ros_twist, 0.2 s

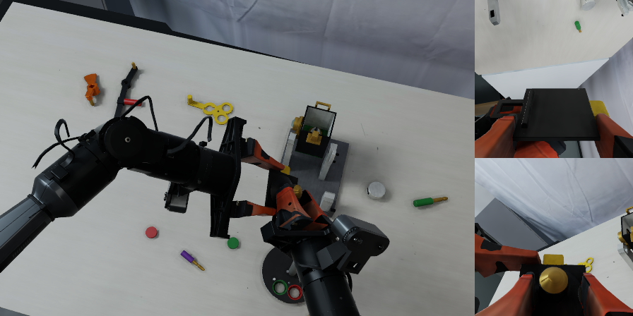R 304 -57 286, 88 44 -21, 19 -71 -68, 35. L 308 -18 291, 19 -81 -56, 98 10 18, 58. Camera 68 -32 895, 41 10 -91, 25 -97 0

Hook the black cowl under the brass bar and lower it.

right_twist: {linear: {x: 0.004, y: 0.004, z: -0.003}, angular: {x: 0.00, y: 0.00, z: 0.00}}
right_gripper: {position: 0.034}
left_twist: {linear: {x: 0.000, y: 0.000, z: 0.000}, angular: {x: 0.00, y: 0.00, z: 0.00}}
left_gripper: {position: 0.017}
